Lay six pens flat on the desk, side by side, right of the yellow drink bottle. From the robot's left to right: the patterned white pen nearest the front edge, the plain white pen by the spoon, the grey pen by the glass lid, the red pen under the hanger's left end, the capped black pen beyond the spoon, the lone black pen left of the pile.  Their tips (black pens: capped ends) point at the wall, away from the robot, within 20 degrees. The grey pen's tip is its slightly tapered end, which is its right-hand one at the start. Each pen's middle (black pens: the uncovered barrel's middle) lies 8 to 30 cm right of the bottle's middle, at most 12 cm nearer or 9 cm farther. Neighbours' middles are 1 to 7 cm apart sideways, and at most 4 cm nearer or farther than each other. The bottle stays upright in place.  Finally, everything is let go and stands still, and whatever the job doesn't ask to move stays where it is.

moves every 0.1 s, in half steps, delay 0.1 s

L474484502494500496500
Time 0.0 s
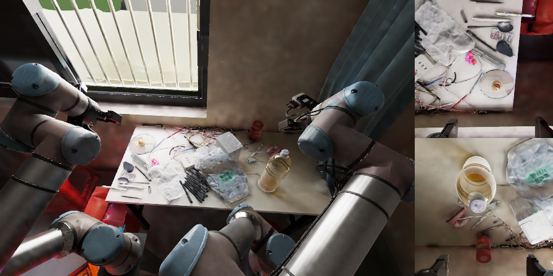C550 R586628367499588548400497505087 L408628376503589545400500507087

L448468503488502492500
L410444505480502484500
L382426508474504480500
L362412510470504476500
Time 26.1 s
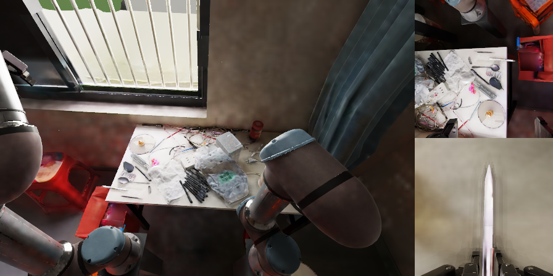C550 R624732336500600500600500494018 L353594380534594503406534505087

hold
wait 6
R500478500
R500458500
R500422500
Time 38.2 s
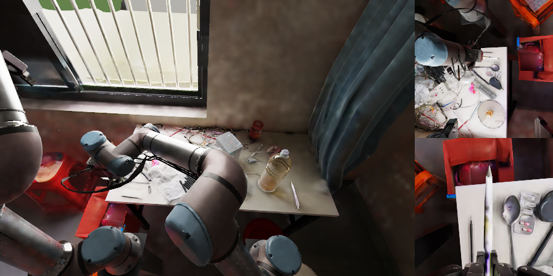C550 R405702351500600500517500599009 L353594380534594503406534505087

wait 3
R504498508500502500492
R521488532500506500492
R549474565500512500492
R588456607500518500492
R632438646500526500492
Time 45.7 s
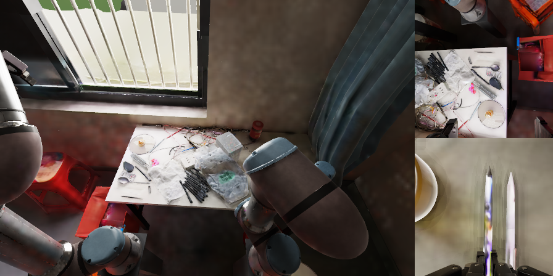C550 R617728337500600500600500494009 L353594380534594503406534505087

hold
R500512500
R500524500
R500526500
R500524500
R500516500500500500514
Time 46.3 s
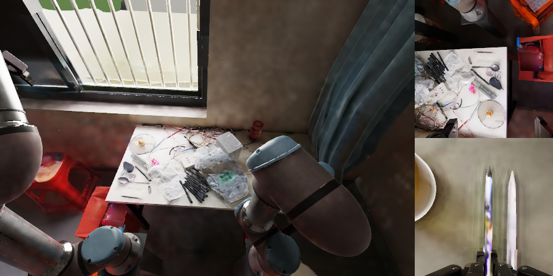C550 R617730337500600500600500494009 L353594380534594503406534505087

R500510500500500500506
R500506500500500500506
R500504500500500500506
hold
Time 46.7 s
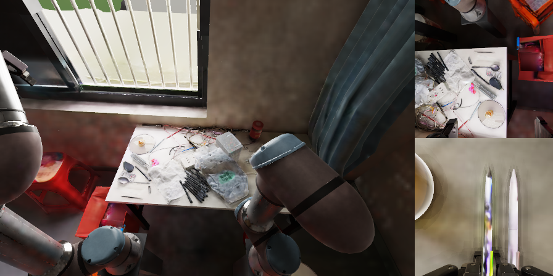C550 R617731337500600500600500494016 L353594380534594503406534505087

hold
hold
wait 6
R500476502
R500456502
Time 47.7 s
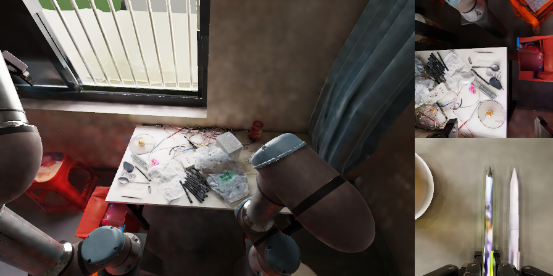C550 R616732337500600500600500494014 L353594380534594503406534505087

R502418502
R502390502
R496358502
R492334500
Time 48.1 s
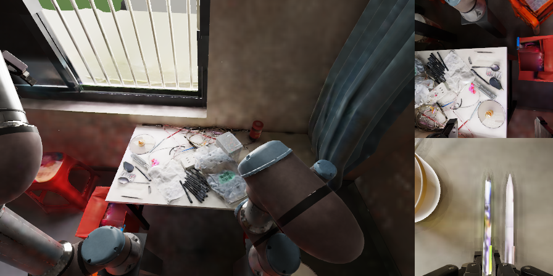C550 R617724337500600500600500493014 L353594380534594503406534505087

R480318500
R480356500
R470352500
R456352501
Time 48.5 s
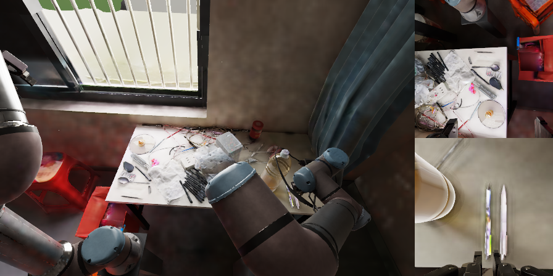C550 R615704337500600500600500493014 L353594380534594503406534505087

R442340501
R422334501
R434370501
R422372501
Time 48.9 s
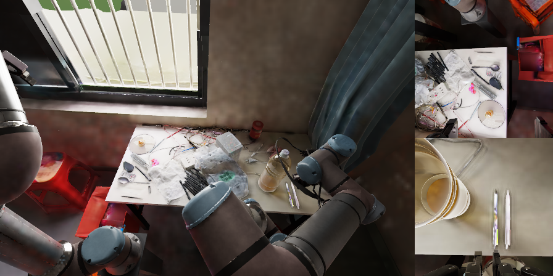C550 R609686338500600500600500493014 L353594380534594503406534505087

R408376501
R390370502
R370370504
R396402502
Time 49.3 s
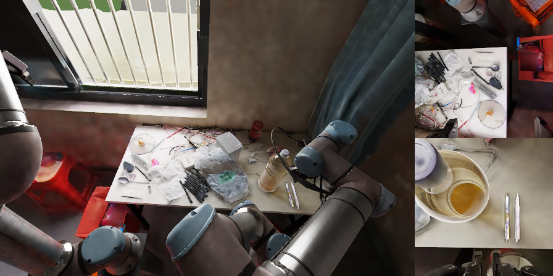C550 R598671338500600500600500493014 L353594380534594503406534505087

R386404502
R378406502
R364400502
R350394502
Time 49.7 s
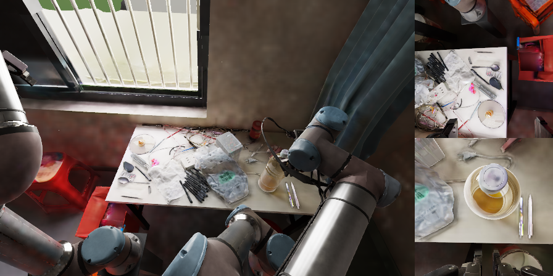C550 R584659338500600500600500493014 L353594380534594503406534505087

R382418502
R378416502
R374414502
R360404504
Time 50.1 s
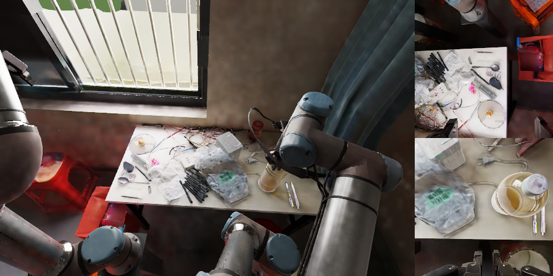C550 R568647339500600500600500493014 L353594380534594503406534505087

R360402504
R362406504
R382418502
R400432502
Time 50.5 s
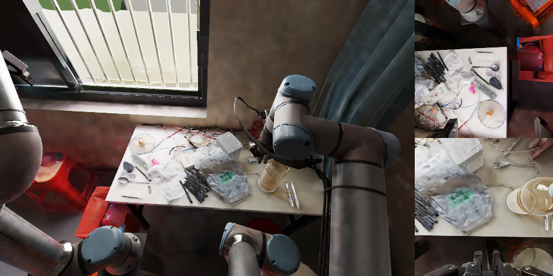C550 R552636339500600500600500493014 L353594380534594503406534505087

R430452501
R456470503
R476484502
R488492502
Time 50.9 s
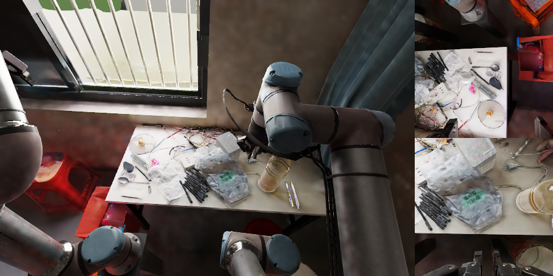C550 R542630339500600500600500493014 L353594380534594503406534505087

R496496502
hold
hold
hold
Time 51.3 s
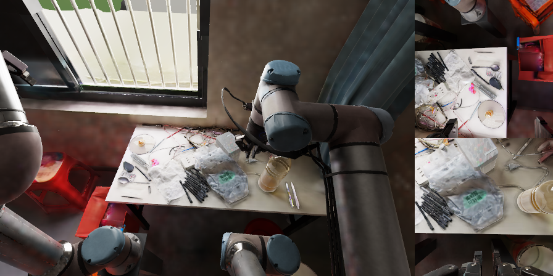C550 R541629339500600500600500493014 L353594380534594503406534505087

hold
R500500506500498500500
R498500516500492500500
R495498534500482500500
R491494556500470498500
R483494582500458498500
R478494606500446496500
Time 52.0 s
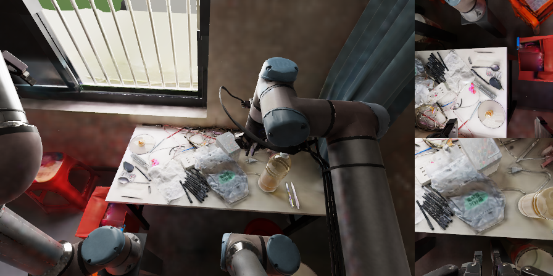C550 R541629343500600500600500500014 L353594380534594503406534505087

R466498631500436496500
R456504653500424496500
R441514673500416496500
R427526691502406496500
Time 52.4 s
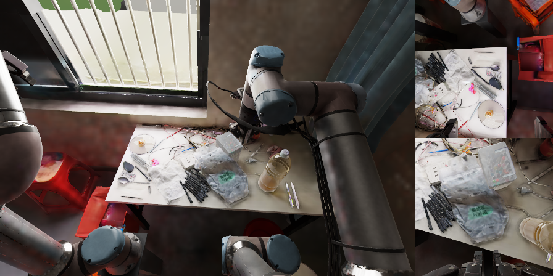C550 R537628357502600500597498525014 L353594380534594503406534505087

R409542703502398494500
R389560714502392494500
R370578718500386494500
R395568668500412494500
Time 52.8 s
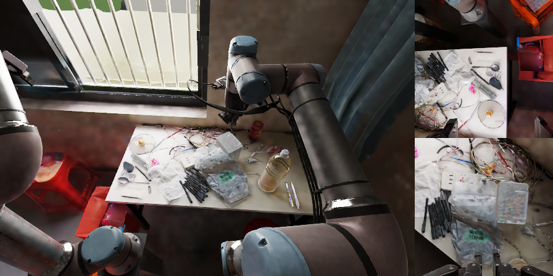C550 R527632381504600501578496562014 L353594380534594503406534505087

R379584666500410494500
R363602666500406494500
R337626675500396492500
R366606638500416494500
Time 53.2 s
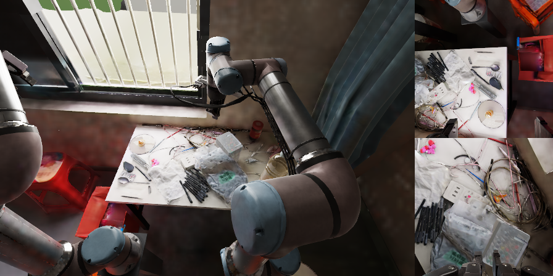C550 R513642403505600503548495588014 L353594380534594503406534505087

R350626634500410494500
R336644629500406492500
R366618598500426494500
R348640598498418494500
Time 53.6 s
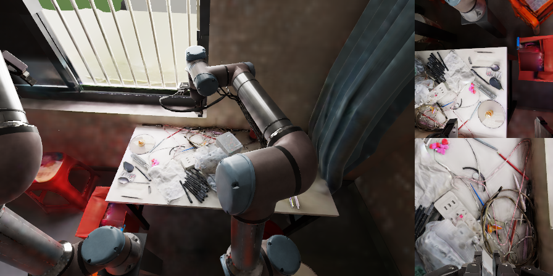C550 R495657420507600505511494599014 L353594380534594503406534505087

R333660591498414492500
R365630568498430494500
R349652564500424494500
R341666557500420494500
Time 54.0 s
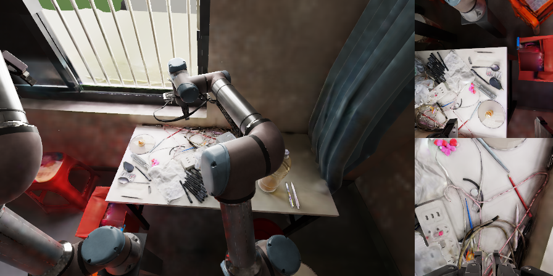C550 R477674431507600506478495597014 L353594380534594503406534505087

R327686549500414492500
R363650536500432494500
R362654526500432494500
R368654516500434494500
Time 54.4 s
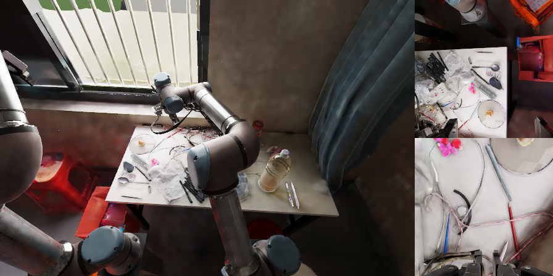C550 R458693437508599509448497585014 L353594380534594503406534505087

R368658510500434494500
R374656502500436494500
R388640498500444494500
R408616493500454494500
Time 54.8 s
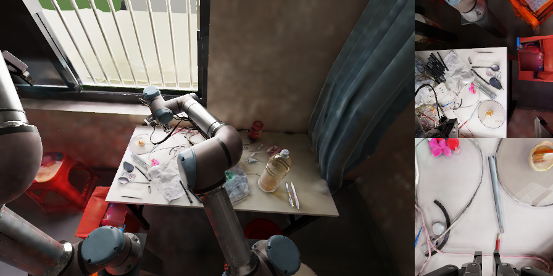C550 R443711438508599511427498569014 L353594380534594503406534505087

R434586493500466496500
R458556495500478498500
R476532496500488498500
R488518498500494500500
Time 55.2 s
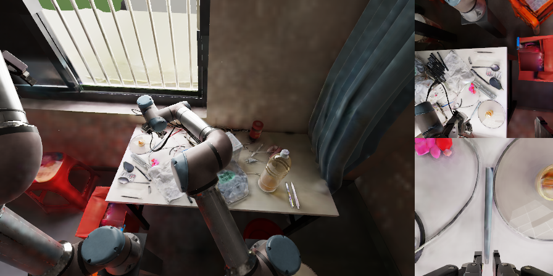C550 R434723437508599512417500556014 L353594380534594503406534505087

R494508500
R496504500
hold
hold
